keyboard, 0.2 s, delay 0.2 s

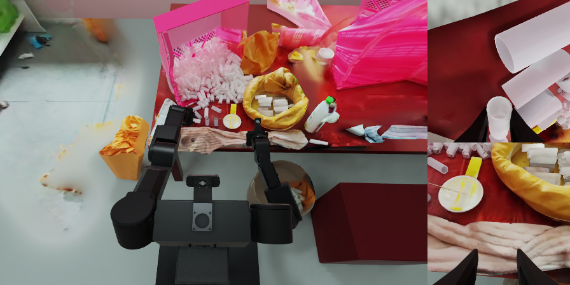R 205 1072 642, -5 65 76, 100 0 6, 38. L -112 1181 796, 40 86 33, 22 -44 87, 20. Camera 1198, 0 88 48, 100 0 0

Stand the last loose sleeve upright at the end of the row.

L> d4 r23 w3 i3 e2 j3 x3
